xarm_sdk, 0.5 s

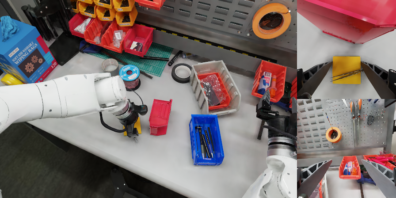R 651 -348 218, 100 2 3, 3 -100 -9, 83. L 479 124 14, 10 -22 -97, -90 -44 0, 75. Camera 193 -34 772, 48 16 -86, 32 -95 0
right.set_servo_cartesian([651.2, -348.2, 217.9, -71.3, -84.3, -107.3])
right.set_gripper_position(850)
left.set_servo_cartesian([478.8, 123.7, 13.6, 179.9, -13.9, -63.8])
left.set_gripper_position(771)

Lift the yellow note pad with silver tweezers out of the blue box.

left.set_servo_cartesian([480.1, 123.1, 14.4, 180.0, -14.1, -63.8])
left.set_gripper_position(850)
